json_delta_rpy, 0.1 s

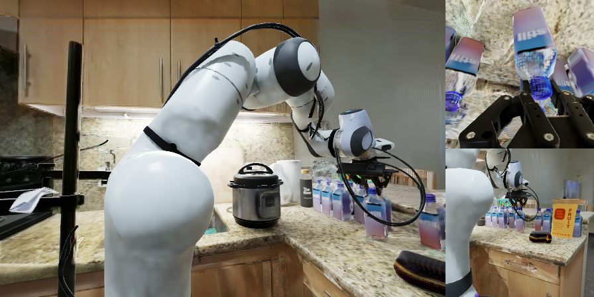R 831 -69 180, 52 -4 -86, 6 100 -1, 32. Camera -77 -273 334, 61 79 3, 79 -61 -2

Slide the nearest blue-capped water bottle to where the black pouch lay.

{"arm": {"position": {"x": -5.4, "y": -3.1, "z": -0.1}, "grip": 0.00}}
